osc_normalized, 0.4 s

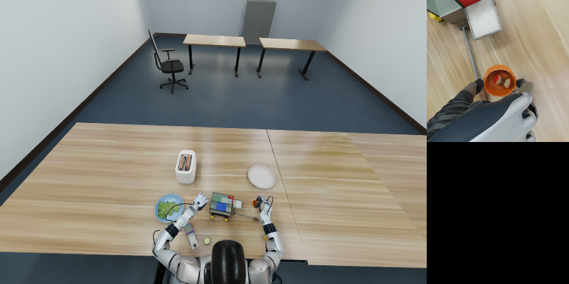R 381 -234 97, -5 33 -94, 89 -41 -19, 46, tips 10 69 137, 11 130 135, -5 80 89, -20 82 88, -33 86 82. L 344 106 150, 21 -15 -97, 80 -54 26, 29, tips -4 78 132, -6 122 132, 7 81 87, 20 83 85, 34 87 79. Camera -50 65 1147, 68 1 -74, 6 -100 3

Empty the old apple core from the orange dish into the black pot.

[-0.012, -0.157, 0.005, 0.097, 0.053, -0.140, 0.35, 0.000, 0.000, 0.000, 0.000, 0.000, 0.000, 0.000, 0.000, 0.000, 0.000, 0.000, 0.000, 0.000, 0.000, 0.000, 0.000, 0.000, 0.000, 0.000, 0.000, 0.000, 0.29, 0.000, 0.000, 0.000, 0.000, 0.000, 0.000, 0.000, 0.000, 0.000, 0.000, 0.000, 0.000, 0.000, 0.000, 0.000]
